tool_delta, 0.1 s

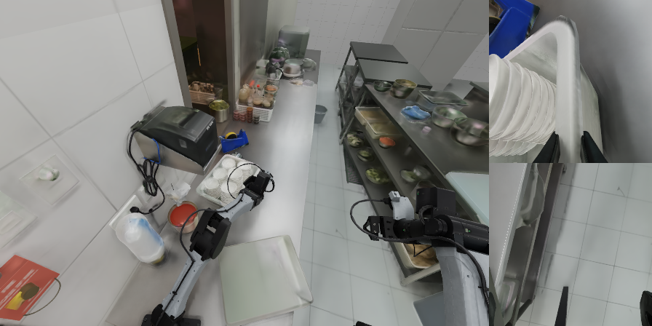R 445 577 282, 3 88 47, 100 1 -7, 98. L 58 795 653, -5 49 87, 67 67 -33, 15. Camera 892, 1 71 70, 100 -2 0

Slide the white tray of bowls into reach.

L531544479488510502485
